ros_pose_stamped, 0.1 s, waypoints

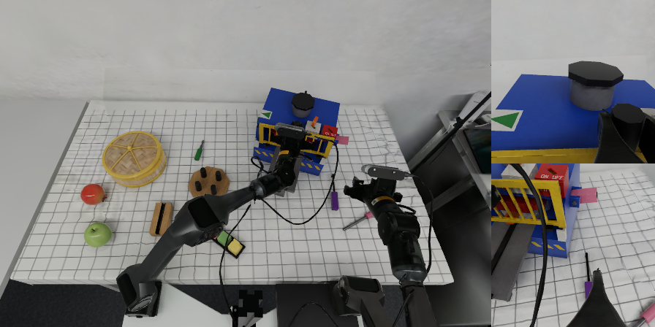R 263 -333 258, 81 -11 -58, -14 -99 0, 44. L 484 -166 243, 95 -31 -6, -30 -95 5, 22. Camera -104 22 910, 55 -2 -84, 0 -100 2
right_pose: {position: {x: 0.2634, y: -0.3329, z: 0.2584}, orientation: {x: 0.887, y: -0.064, z: 0.457, w: 0.031}}
right_gripper: {position: 0.0439}
left_pose: {position: {x: 0.4841, y: -0.1664, z: 0.2427}, orientation: {x: 0.724, y: -0.094, z: 0.673, w: 0.124}}
left_gripper: {position: 0.0219}

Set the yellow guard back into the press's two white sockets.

right_pose: {position: {x: 0.2634, y: -0.3334, z: 0.2584}, orientation: {x: 0.885, y: -0.063, z: 0.460, w: 0.033}}
right_gripper: {position: 0.0437}
left_pose: {position: {x: 0.4834, y: -0.1655, z: 0.2676}, orientation: {x: 0.725, y: -0.118, z: 0.670, w: 0.109}}
left_gripper: {position: 0.0000}
